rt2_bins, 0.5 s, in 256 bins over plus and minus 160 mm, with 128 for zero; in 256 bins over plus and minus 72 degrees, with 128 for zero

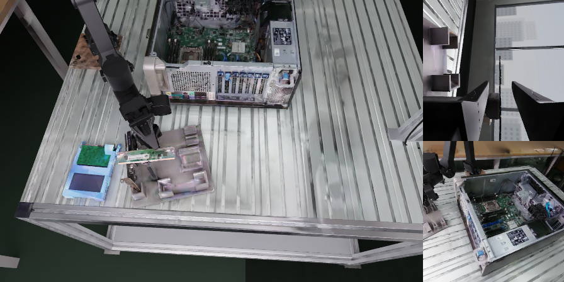R 417 -149 149, 95 -31 -9, 7 -7 100, 34. Camera 710 -277 749, -31 34 -89, 74 67 0

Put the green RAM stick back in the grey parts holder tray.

0 135 126 127 128 128 128 153
